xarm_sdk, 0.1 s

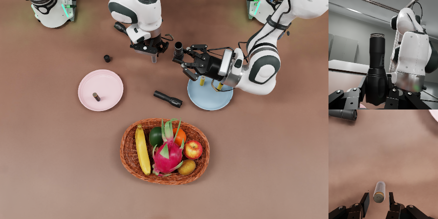R 249 -31 70, -1 0 -100, -25 -97 0, 38. L 385 68 274, -25 -94 24, -94 30 17, 38. Camera 856 33 1050, -33 -2 -94, 0 100 -2
right.set_servo_cartesian([248.8, -30.8, 70.1, 179.8, 0.4, -14.5])
right.set_gripper_position(366)
left.set_servo_cartesian([384.6, 67.6, 274.0, 34.8, -73.0, 38.9])
left.set_gripper_position(360)

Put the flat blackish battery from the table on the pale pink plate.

right.set_servo_cartesian([248.8, -30.9, 70.1, 179.8, 0.4, -14.5])
right.set_gripper_position(0)
left.set_servo_cartesian([384.5, 67.5, 274.2, 35.1, -73.1, 38.6])
left.set_gripper_position(0)
